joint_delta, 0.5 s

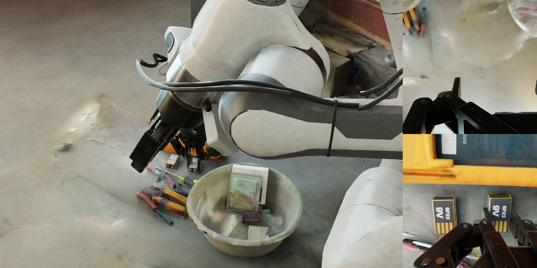R joints 12 25 5 -128 -6 153 -82, 514 -103 16, -1 -2 -100, -98 -21 1, 26. L joints 2 -64 9 -160 2 125 5, 346 319 402, 49 -1 -87, -2 100 -3, 87. Camera -38 843 896, 40 -71 -58, -87 -49 0

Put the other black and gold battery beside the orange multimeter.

R480504517502503510484524 L500500500500500500500501
